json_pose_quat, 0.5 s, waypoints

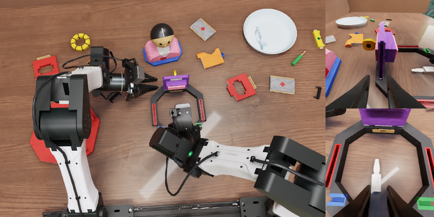R 263 4 24, 70 3 -72, 5 -100 2, 23. L 392 73 52, 2 -97 -26, -100 -2 0, 25. Camera 30 52 850, 33 0 -94, -6 -100 -2
{"right": {"position": [0.263, 0.004, 0.024], "rotation": [0.003, -0.926, -0.028, -0.377], "gripper": 0.023}, "left": {"position": [0.392, 0.073, 0.052], "rotation": [0.426, 0.568, -0.553, 0.436], "gripper": 0.025}}

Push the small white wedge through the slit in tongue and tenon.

{"right": {"position": [0.274, 0.008, 0.012], "rotation": [0.012, -0.929, -0.031, -0.369]}}
